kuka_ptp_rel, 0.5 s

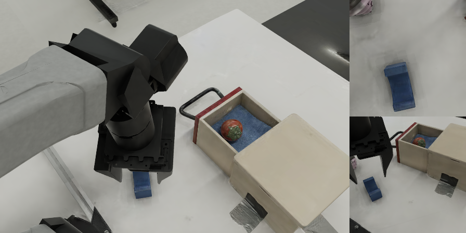R joints 20 63 46 -61 -6 -30, 158 52 106, 16 16 -97, 77 -64 2, 58. Camera 65 -168 585, 35 47 -81, 81 -59 0

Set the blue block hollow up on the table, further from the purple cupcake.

PTP_REL {A1 0.09, A2 -0.16, A3 -0.10, A4 -0.21, A5 0.11, A6 0.04}
GRIP(58.6)
